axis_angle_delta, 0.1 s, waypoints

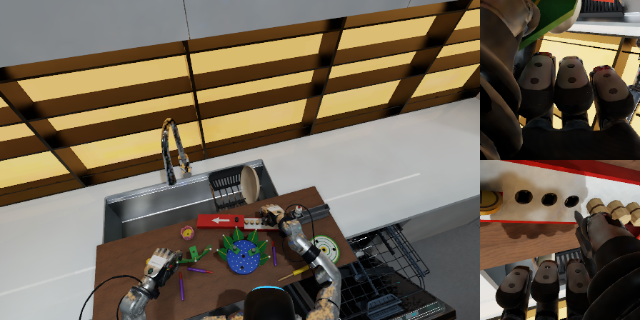R 399 -23 79, -9 51 -86, -96 -29 -7, 13, tips 15 -93 141, 11 -116 139, 12 -90 92, 28 -90 92, 44 -95 87. L 193 263 209, 29 -51 -81, 88 -21 44, 4, tips -4 104 130, -7 119 129, 0 97 84, 14 99 85, 28 102 82. Camera -56 61 1038, 63 1 -78, 1 -100 -1

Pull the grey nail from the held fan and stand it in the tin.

right position: 0.0 -0.2 -0.2; rotation: -0.96 -0.25 0.09 0.8; gripper: 0.0; thumb: 0.0 0.0 0.0; index: 0.0 0.0 0.0
left position: 0.5 5.3 0.0; rotation: 0.00 0.00 1.00 10.7; gripper: 0.0; thumb: 0.0 -0.1 0.0; index: 0.0 0.0 0.0
